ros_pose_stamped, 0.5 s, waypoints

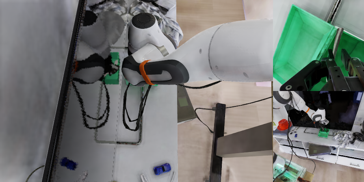R 659 -154 44, 5 3 -100, 83 55 6, 20. Camera 576 217 828, 8 -34 -94, -97 -23 1
pose: {position: {x: 0.6589, y: -0.1543, z: 0.0442}, orientation: {x: 0.473, y: 0.881, z: 0.024, w: 0.016}}
gripper: {position: 0.0203}

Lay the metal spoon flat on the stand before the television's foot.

pose: {position: {x: 0.6561, y: -0.1530, z: 0.0453}, orientation: {x: 0.473, y: 0.880, z: 0.023, w: 0.013}}
gripper: {position: 0.0005}
